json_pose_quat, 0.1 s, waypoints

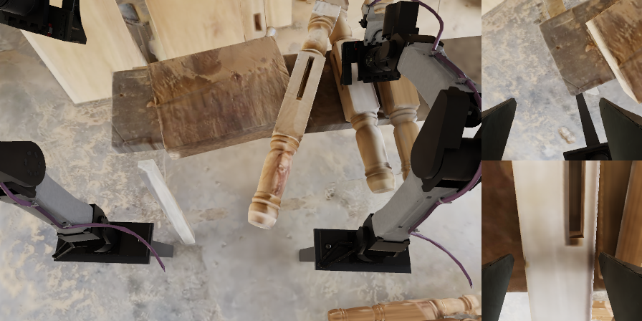R 433 -315 74, 48 8 -88, 15 -99 -1, 87. L 365 341 311, 51 -15 -85, -27 -96 1, 87. Camera -44 -12 815, 30 0 -95, 3 -100 1
{"right": {"position": [0.433, -0.315, 0.074], "rotation": [0.024, -0.966, -0.069, -0.248], "gripper": 0.087}, "left": {"position": [0.365, 0.341, 0.311], "rotation": [0.040, 0.953, -0.133, 0.271], "gripper": 0.087}}

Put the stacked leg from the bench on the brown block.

{"right": {"position": [0.436, -0.315, 0.066], "rotation": [0.028, -0.965, -0.072, -0.252]}, "left": {"rotation": [0.040, 0.952, -0.135, 0.273]}}
